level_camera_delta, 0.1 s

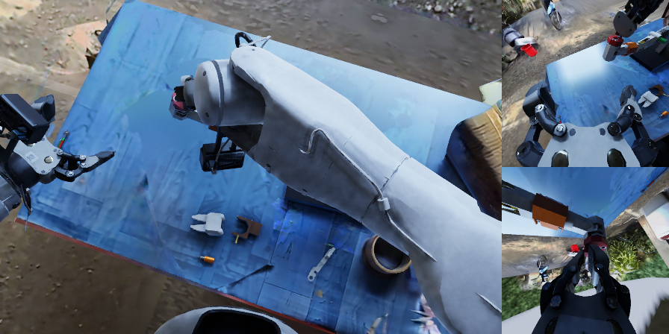R -97 621 334, -35 84 43, -93 -28 -22, 7. L -278 619 272, 58 32 75, 76 13 -64, 120. Camera 857, 0 95 31, 100 0 0

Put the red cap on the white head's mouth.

R497502495494518502493 L500500500500500500501
